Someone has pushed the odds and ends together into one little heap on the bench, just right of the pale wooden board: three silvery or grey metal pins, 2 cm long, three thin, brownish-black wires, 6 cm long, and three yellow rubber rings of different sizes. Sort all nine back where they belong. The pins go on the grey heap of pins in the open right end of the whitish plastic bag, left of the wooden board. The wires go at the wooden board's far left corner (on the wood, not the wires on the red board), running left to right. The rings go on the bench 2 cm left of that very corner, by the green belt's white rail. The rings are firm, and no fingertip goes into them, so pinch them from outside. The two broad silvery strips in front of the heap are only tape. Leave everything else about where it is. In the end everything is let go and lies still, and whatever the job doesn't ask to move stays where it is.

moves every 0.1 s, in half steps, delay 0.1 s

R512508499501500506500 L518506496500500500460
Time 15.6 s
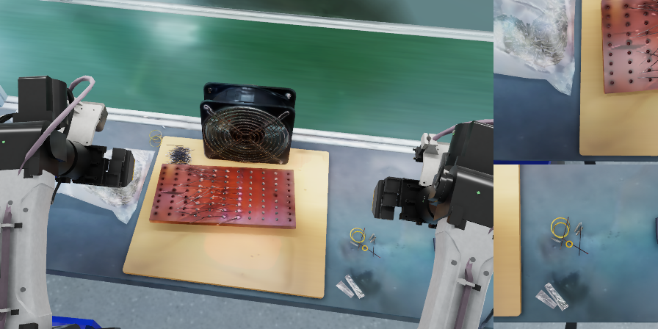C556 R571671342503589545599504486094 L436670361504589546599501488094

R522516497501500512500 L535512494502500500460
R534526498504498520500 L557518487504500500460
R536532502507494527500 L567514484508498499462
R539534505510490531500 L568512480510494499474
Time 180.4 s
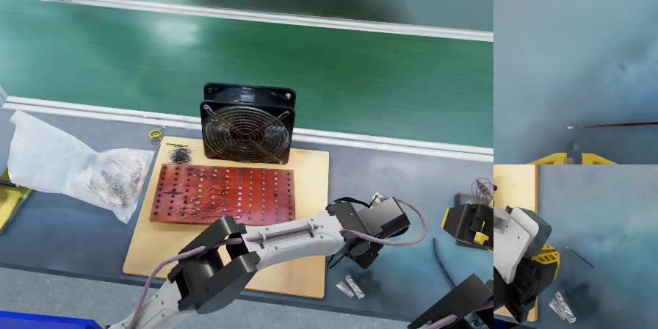C556 R598689340460575553584553489094 L563733353528589536571506430005

L523406505509500479500
L515436506506500485500
L509466505503500492500
L502490504
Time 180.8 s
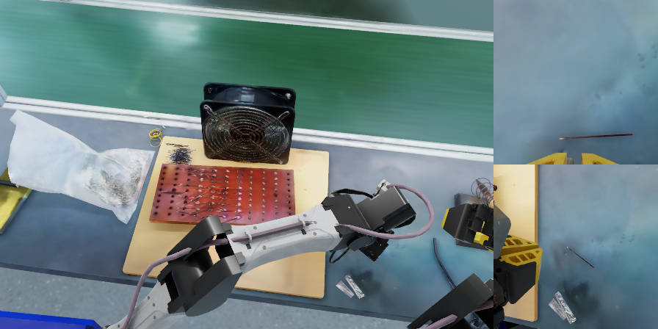C556 R598689340460575553584553489094 L566722354536585539571502430005

L500498504
L500498504
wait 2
L483498508502498500500
L465498512502494500500
L439502512500492504500
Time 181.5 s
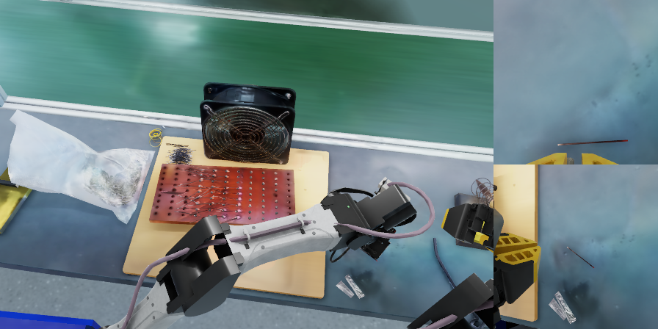C556 R598689340460575553584553489094 L566720354538583540572501430005

L420510520501490506500
L409516527501486506500
L400520526501486508500
L398520525501486508500
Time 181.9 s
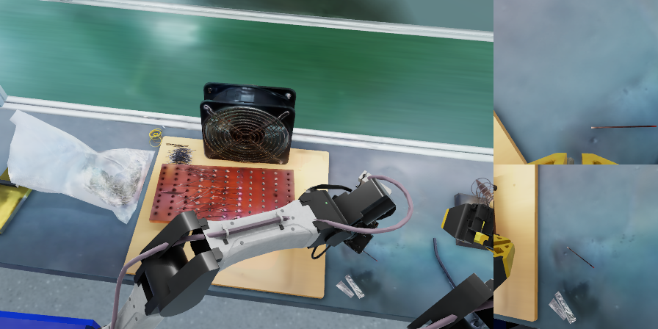C556 R598689340460575553584553489094 L555718357537582543575500434005

L398520523501486508500
L420520518499490508500
L417522516499490510500
L413524517499490508500
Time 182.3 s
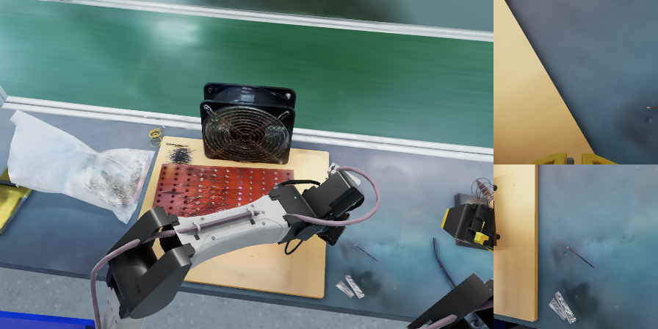C556 R598689340460575553584553489094 L543716361535581547580500440005

L413526515499490510500
L410524519501490510500
L407526517501490508500
L401528518499490510500
